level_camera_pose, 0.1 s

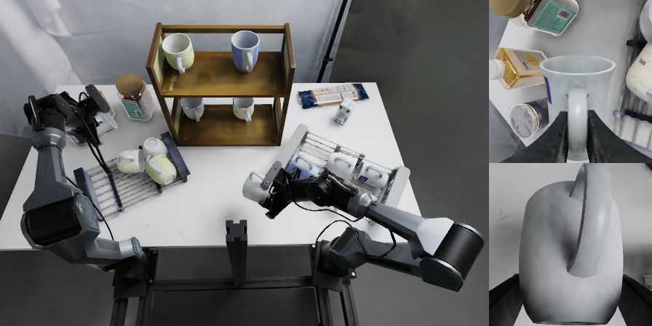R 78 759 327, -46 83 30, 53 -1 85, 74. L -440 654 503, -11 85 51, 54 48 -69, 13. Camera 900, 0 87 49, 100 0 0
R519690332454583530553499585074 L390663376489585551554548431013

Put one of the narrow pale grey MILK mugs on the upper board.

R519699335449576540565503576034 L390663376489585551554548431000
